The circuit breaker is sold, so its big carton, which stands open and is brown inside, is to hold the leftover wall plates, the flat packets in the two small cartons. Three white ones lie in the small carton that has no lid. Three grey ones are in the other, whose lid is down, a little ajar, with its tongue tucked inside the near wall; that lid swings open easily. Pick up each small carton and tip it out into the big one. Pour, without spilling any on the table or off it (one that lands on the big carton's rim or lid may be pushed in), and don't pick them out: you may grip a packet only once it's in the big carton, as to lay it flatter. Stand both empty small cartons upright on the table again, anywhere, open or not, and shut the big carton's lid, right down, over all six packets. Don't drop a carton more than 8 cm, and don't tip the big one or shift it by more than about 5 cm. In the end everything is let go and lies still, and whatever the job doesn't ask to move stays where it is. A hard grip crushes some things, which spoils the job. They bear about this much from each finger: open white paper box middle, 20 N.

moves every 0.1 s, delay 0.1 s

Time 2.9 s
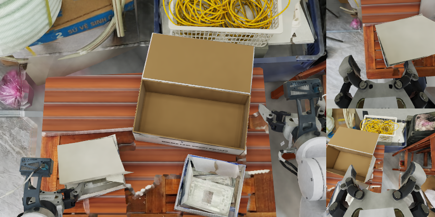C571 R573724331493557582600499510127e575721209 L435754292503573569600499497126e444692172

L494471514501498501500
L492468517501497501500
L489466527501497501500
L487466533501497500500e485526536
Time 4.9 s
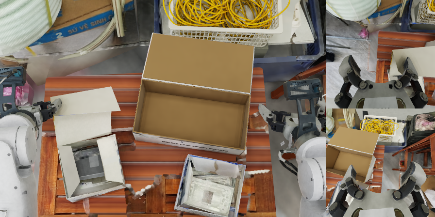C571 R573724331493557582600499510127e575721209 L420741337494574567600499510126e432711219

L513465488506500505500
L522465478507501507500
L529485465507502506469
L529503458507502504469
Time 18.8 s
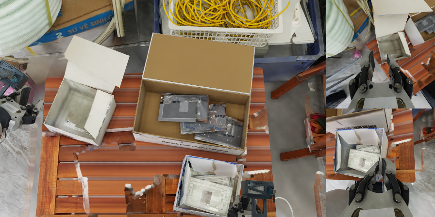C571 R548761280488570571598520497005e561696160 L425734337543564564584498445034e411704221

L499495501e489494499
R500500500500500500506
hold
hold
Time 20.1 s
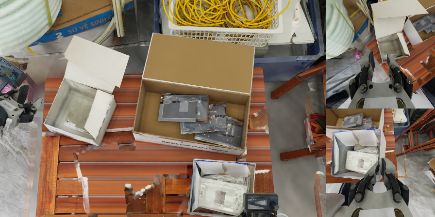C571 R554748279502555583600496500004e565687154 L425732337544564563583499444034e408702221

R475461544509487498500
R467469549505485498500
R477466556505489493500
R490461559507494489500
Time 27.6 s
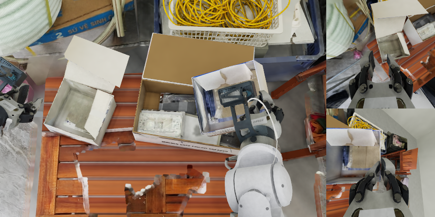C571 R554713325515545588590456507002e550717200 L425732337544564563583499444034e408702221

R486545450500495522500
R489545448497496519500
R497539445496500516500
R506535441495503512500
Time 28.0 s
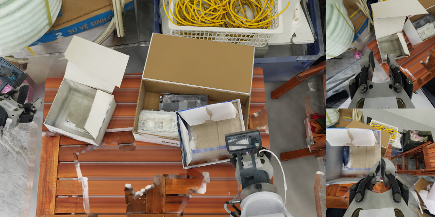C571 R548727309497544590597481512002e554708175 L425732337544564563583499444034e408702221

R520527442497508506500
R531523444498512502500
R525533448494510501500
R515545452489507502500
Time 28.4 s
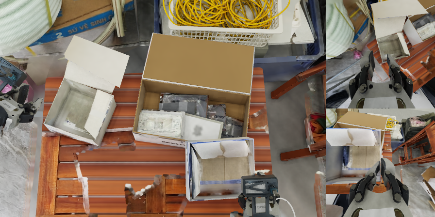C571 R556738285505547588600490500002e556689156 L425732337544564563583499444034e408702221

R506547466482505502500
R502544478477503501500
R500529493484501501500e496518511
R501520500492500500500e500516509
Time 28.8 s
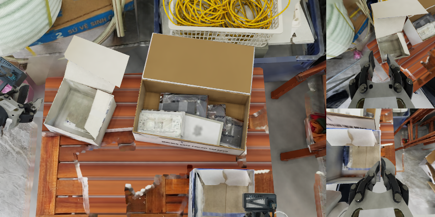C571 R556755275506567574600493498002e554685154 L425732337544564563583499444034e408702221

R502514501497500500500
R501510500
R501505500
R501503499
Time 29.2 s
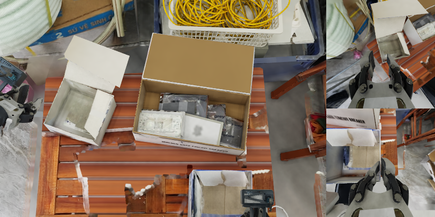C571 R556759275506570571600493498002e554689156 L425732337544564563583499444034e408702221

R501502499
R501502499
R501502499
R501501499
hold
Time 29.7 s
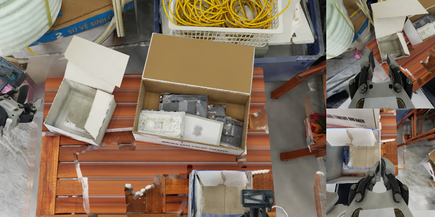C571 R556760275506570571600494498002e554689156 L425732337544564563583499444034e408702221

hold
R500500499499500500523
R500500499499500500523
R500486507506500500527
R500473513511500500514
R503469524511497501507
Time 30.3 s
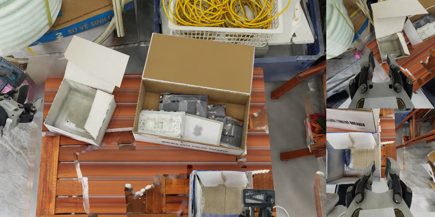C571 R557755277506565576600493497033e556691157 L425732337544564563583499444034e408702221

R507469535510494502500
R519478548509490502500
R526489553507487502500
R533498555507488500515
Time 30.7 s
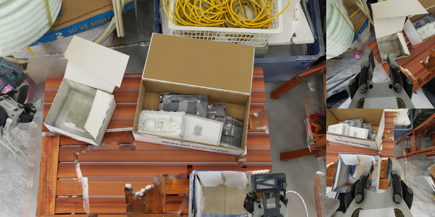C571 R561748293492556582599499511034e563699164 L425732337544564563583499444034e408702221

R533502556507489500515
R530508555505491500528
R528509556504493500521
R523511556504493501530
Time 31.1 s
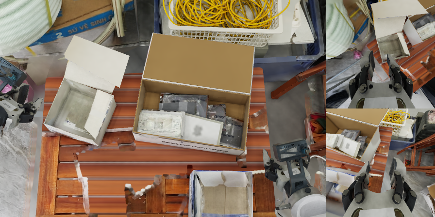C571 R573750314479550584597499525065e575713183 L425732337544564563583499444034e408702221

R521512556504494501520
R517515556504495500531
R512516557503495500521
R505518557503495501532
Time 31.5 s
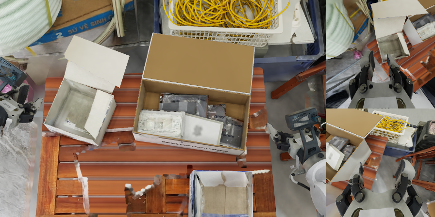C571 R580756336472545585595498533102e583718205 L425732337544564563583499444034e408702221

R502518557503496501522
R498519553503496500516
R497517551503496500505
R498513542502496501500
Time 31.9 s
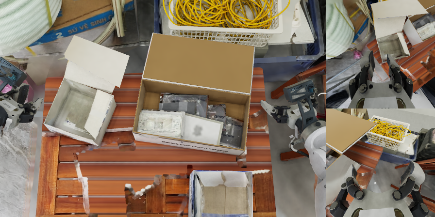C571 R581763357466539586593497538125e586718227 L425732337544564563583499444034e408702221

R501509535502497501500
R503506525
R502505517500498499500
R501502509
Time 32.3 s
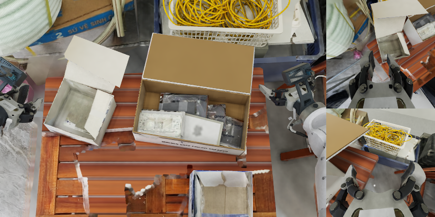C571 R582766368463537585591498540125e587714241 L425732337544564563583499444034e408702221

R501501503
hold
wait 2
R492503504
R486505508
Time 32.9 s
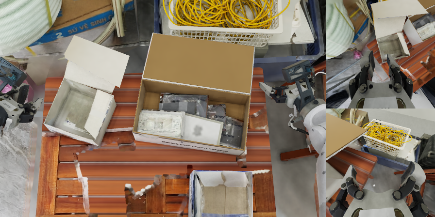C571 R582767369463538585591497541125e586712245 L425732337544564563583499444034e408702221

R477505514
R473504517
R475494519500497501500
R480484520500494501500
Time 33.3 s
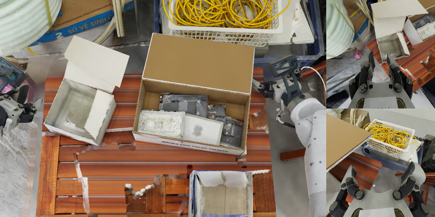C571 R574768374462538585591497542125e583711250 L425732337544564563583499444034e408702221

R491473517501493500500
R495468513501493500500
R498466508501494500500
R499464507501495500500
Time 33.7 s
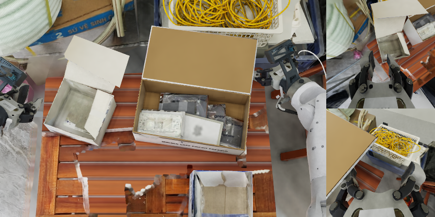C571 R569759380454538580586498551125e583707255 L425732337544564563583499444034e408702221

R497459500501495499500
R497454495501495499500
R495454484501495500500
R495458475500496500500e514511475
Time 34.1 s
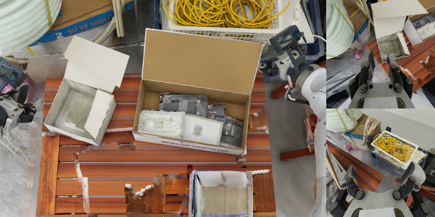C571 R567741378447538576582498558125e586709251 L425732337544564563583499444034e408702221

R493469463500496499500e519512466
R491481455499495497500
R488497450498495497500
R491504451498497498500
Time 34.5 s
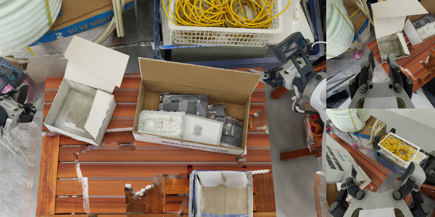C571 R564732365444540573578497562125e590713240 L425732337544564563583499444034e408702221

R493517453497498498500e515506458
R493524455497498497500e516502459
R493534461496498496500
R493537467496499497500
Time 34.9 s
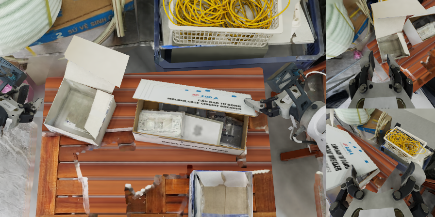C571 R560739346443545569576496565125e594716224 L425732337544564563583499444034e408702221

R495534477496500497500
R496529484496501497500
R497521491497501498500
R497518493497501499500e503499496
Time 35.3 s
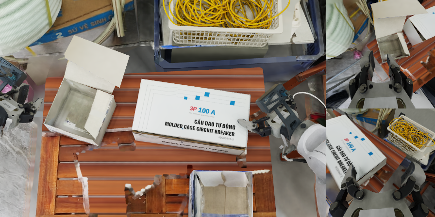C571 R558751339446550567576497564125e593716217 L425732337544564563583499444034e408702221

R498513496e503499498
R499511496498500499500
R500506498
R499503499
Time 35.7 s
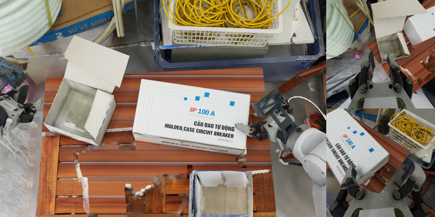C571 R558754338446552567577497564125e594716217 L425732337544564563583499444034e408702221

hold
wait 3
R502488499
R503475499
R514462497
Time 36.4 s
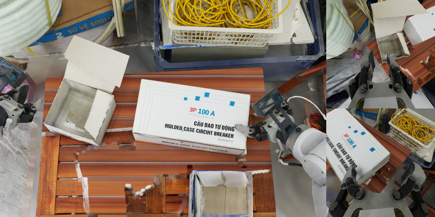C571 R558752338446553566577498564125e594716216 L425732337544564563583499444034e408702221

R524459494
R533469492
R536480491
R532492491
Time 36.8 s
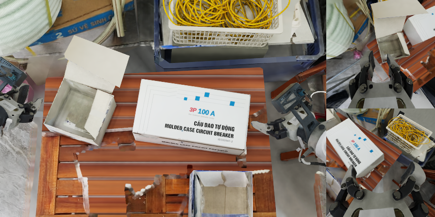C571 R567739335446552566577498564125e600713214 L425732337544564563583499444034e408702221

R526496493
R513499495
R506500498
hold
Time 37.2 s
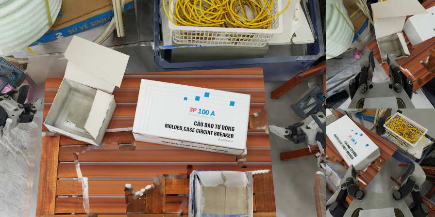C571 R575738332447552566577497564125e604711211 L425732337544564563583499444034e408702221

hold
hold
hold
hold
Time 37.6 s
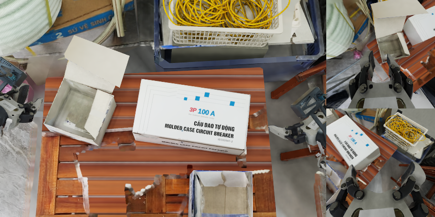C571 R575737332447552566577497564125e604711211 L425732337544564563583499444034e408702221

hold
hold
hold
hold
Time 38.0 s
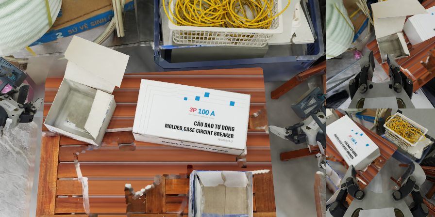C571 R575737332447552566577497564125e604711211 L425732337544564563583499444034e408702221

hold
hold
hold
hold
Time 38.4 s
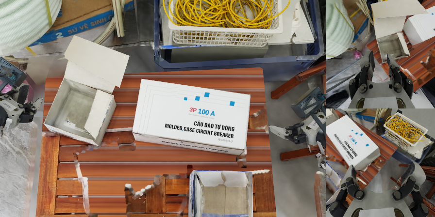C571 R575737332447552566577497564125e604711211 L425732337544564563583499444034e408702221

done
